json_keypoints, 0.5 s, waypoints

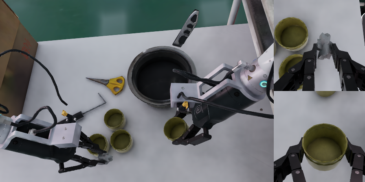R 336 3 94, -15 57 -81, 99 6 -13, 61. L 262 204 74, -4 -62 -79, -100 -4 8, 24. Camera 149 -2 701, 44 17 -88, 8 -99 -15
{"right": {"points": [353.5, -64.9, 191.4, 296.1, 0.7, 99.6, 375.8, 5.6, 88.7]}, "left": {"points": [266.0, 278.3, 168.4, 239.8, 203.3, 75.8, 283.6, 205.2, 72.3]}}

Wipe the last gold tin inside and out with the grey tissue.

{"right": {"points": [353.9, -65.2, 191.6, 301.9, 0.7, 99.0, 370.7, 4.9, 89.5]}, "left": {"points": [332.7, 161.4, 186.0, 306.8, 81.9, 97.9, 343.5, 84.1, 93.0]}}
